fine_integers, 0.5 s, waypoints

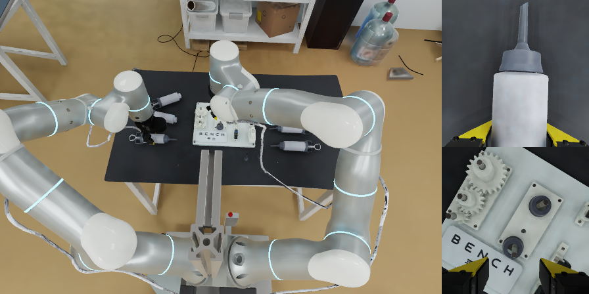R 598 22 109, 0 1 -100, 50 -86 0, 47. L 507 338 27, 0 -2 -100, -100 -1 0, 43. Camera -95 20 1034, 49 0 -87, 4 -100 3
59814,2186,10926,-30292,-8174,-92,4739,50745,33813,2721,22209,-21999,266,4334

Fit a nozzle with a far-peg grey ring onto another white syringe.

59791,2182,10817,-30302,-8184,-74,4784,50762,33877,1895,22254,-22044,157,2788
